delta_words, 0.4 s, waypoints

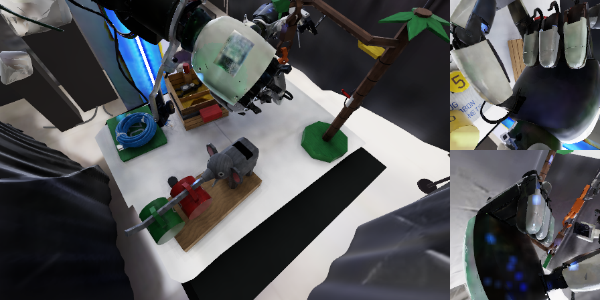R 56 248 295, 50 68 54, -69 -7 72, 87, tips 9 127 78, 13 13 84, 15 73 13, 34 72 4, 50 73 -9. L 98 314 347, 27 77 -57, -88 -4 -47, 19, tips 36 -97 66, 34 -50 68, 19 -73 9, 32 -72 -5, 47 -70 -19. Camera 402, 2 85 52, 100 -2 0

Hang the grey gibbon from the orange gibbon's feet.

R right 0 open 6t500500500i500500500 L right 2 down 1 near 7 tipaway 0 close 19t500500500i500500500
